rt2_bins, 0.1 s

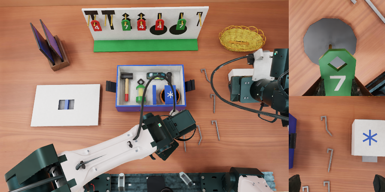R 279 -259 216, 50 2 -87, 3 -100 0, 81. L 129 -18 80, 1 -11 -99, -70 -71 7, 29. Camera 56 26 795, 32 1 -95, -1 -100 -1

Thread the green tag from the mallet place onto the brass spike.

0 128 128 128 128 128 128 41 128 128 128 128 128 128 255
